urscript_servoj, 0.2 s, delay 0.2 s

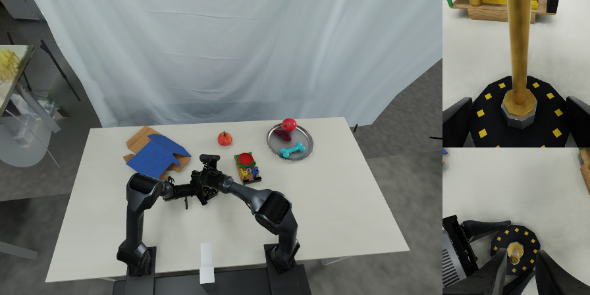R joints 25 107 -77 -26 55 72, 315 -10 126, 43 -6 -90, -12 -99 0, 25. L joints -27 124 -42 54 -53 -14, 320 -3 10, 32 -82 -48, -93 -37 1, 80. Camera -149 -11 1054, 56 -4 -83, -3 -100 3
servoj([0.4356, 1.8694, -1.3509, -0.4566, 0.9642, 1.2530]) # right
rq_move(192) # right
servoj([-0.4677, 2.1568, -0.7298, 0.9429, -0.9199, -0.2405]) # left
rq_move(51) # left

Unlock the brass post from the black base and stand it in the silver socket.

servoj([0.4279, 1.8963, -1.3421, -0.4535, 0.9283, 1.2498]) # right
rq_move(203) # right
rq_move(79) # left
